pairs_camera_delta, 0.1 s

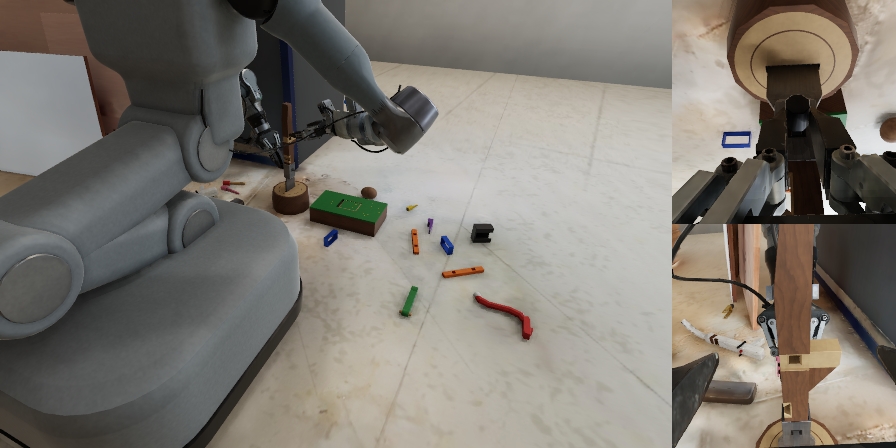R -121 -301 1275, -84 -6 55, 50 -48 72, 101. L -194 -207 1389, 43 87 26, 52 -47 71, 14. Camera 755, 0 -83 -56

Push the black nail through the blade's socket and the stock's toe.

R: position x=+0 y=+0 z=+0 rotation rx=+0.1 ry=+0.0 rz=+0.0 grip=+1 | L: position x=+6 y=+2 z=-3 rotation rx=-0.2 ry=+0.0 rz=-0.1 grip=-14
